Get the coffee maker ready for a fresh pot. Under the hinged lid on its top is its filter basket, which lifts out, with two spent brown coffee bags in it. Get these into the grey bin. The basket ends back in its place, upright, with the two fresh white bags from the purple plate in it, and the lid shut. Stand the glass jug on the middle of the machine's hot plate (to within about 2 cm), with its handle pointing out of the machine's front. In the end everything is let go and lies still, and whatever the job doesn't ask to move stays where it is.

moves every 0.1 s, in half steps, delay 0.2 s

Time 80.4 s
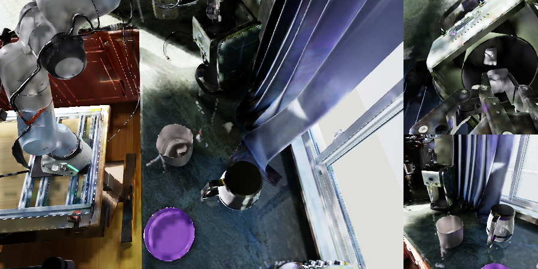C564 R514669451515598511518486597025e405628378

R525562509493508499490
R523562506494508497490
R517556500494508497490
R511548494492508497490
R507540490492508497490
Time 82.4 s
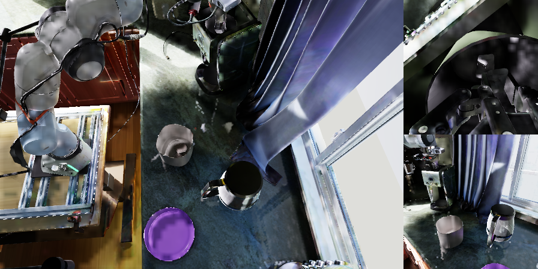C564 R521691457515598510520487597025e412635382

R494498497
R494496497
R496496496
R496496496
R497496497
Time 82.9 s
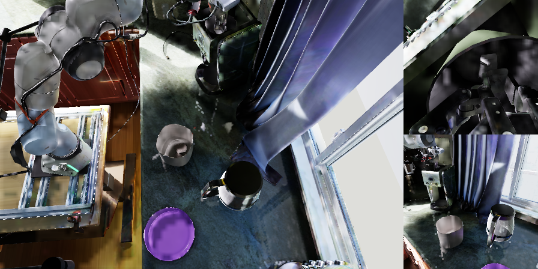C564 R521692456516598508521489597025e412634383

hold
hold
hold
hold
hold
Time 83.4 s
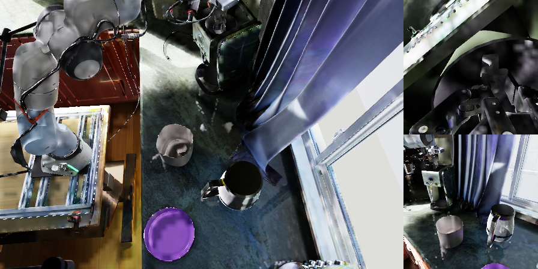C564 R521691455516598507521489597025e411634382

hold
hold
R501500501501500501514
R501500501501500501509
R501500501501500501509
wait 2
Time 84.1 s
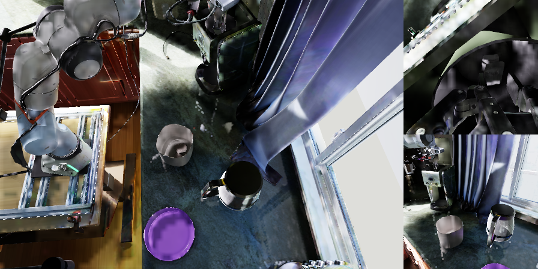C564 R521691455516598507521489597033e411634382

hold
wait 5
R497466503
R493434501
R486396494
R477372491
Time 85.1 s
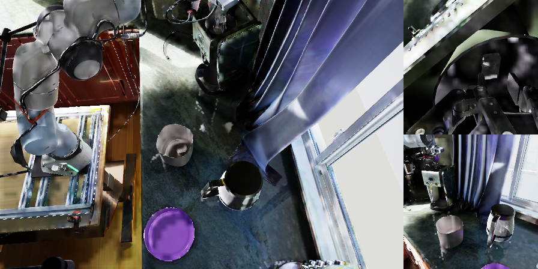C564 R521689455516598508522489597034e411634382

R479364493499490487500
R482366496499482476500
R490376499497476466500
R500382500495474458500
R508392500493472453500
